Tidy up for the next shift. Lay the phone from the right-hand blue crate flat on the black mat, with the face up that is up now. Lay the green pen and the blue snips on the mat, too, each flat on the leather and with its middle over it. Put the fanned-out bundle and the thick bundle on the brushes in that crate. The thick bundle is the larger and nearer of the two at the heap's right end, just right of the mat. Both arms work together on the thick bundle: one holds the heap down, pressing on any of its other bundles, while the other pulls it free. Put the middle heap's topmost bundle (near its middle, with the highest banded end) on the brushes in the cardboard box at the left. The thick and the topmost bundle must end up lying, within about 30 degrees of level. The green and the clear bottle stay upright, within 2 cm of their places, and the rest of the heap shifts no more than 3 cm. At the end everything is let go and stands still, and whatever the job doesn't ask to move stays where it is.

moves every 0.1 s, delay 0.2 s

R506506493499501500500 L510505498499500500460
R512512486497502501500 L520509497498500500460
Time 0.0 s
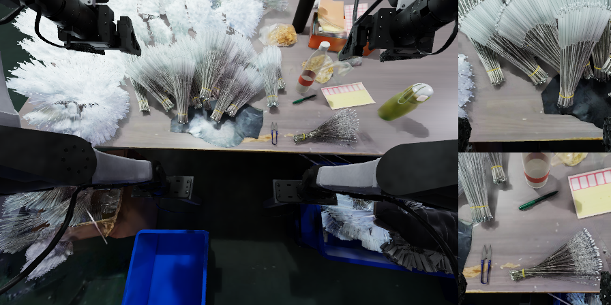C568 R577569340501589546600501496094 L431567346503588547600500494094

R519519477496503501500 L532515495498500500471
R520519472497502501500 L535514493499499500491
R518518470499501501500 L535512493501497501495
R517517471499499501500 L534510494501495501500
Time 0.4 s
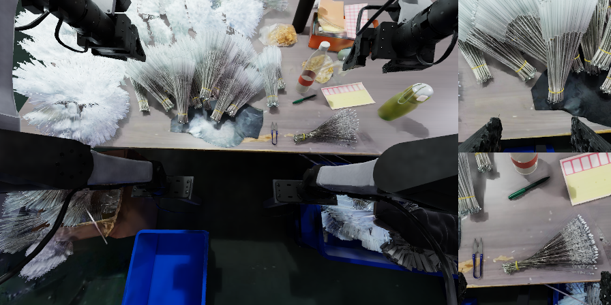C568 R584576334503592539599501488094 L441573345506591542599499488046

R517518473499499501500 L533512495501494501500
R517519474499498501500 L532513496501494500500
R517520475499498501500 L532514496501493500500
R516519475499498501500 L532513497501493500500
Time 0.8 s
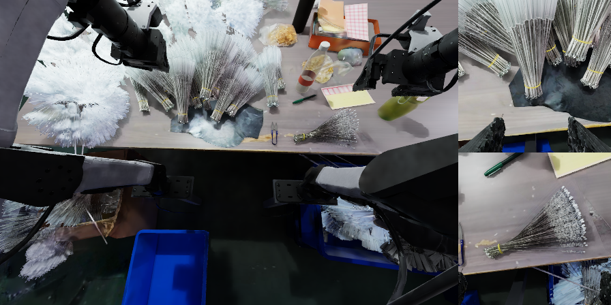C568 R592583324504594534598502482094 L455579342506592539599500486046

R517519475499498501500 L534514497501494500500
R517519475499498501500 L534517498500494501500
R517519475499498501500 L534520499498494501500
R517520476499497501500 L535521499498494501500
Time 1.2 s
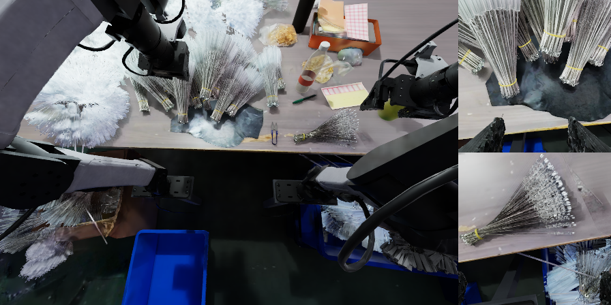C568 R600591314504596528597503477094 L467583339506592538599499485046

R517521476499497501500 L534520499498494501500
R518523477498498502500 L535520498499495501500
R519525477497498503500 L535520498499495501500
R520526477497498503500 L536520498499495501500
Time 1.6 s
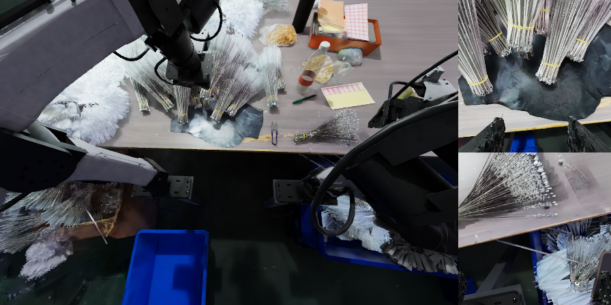C568 R608598305505597525596502472094 L480589338506594534599499485046

R520526476497499502500 L536520498499495502500
R520526475496499502500 L537518499499496501500
R521526474495499502500 L538515500500496500500
R522527472494500502500 L539511501501496499500
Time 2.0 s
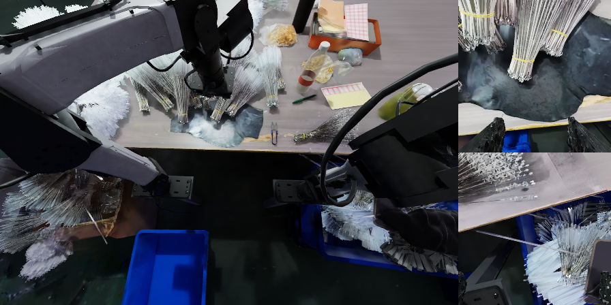C568 R615606297503598521595504469094 L493598335503596529599501485046

R522527470494500502500 L540511500501496499500
R521527469493500502500 L540512499500497500500
R522527469493501502500 L540514499500497500500
R521528469493501502500 L540514499499497500500
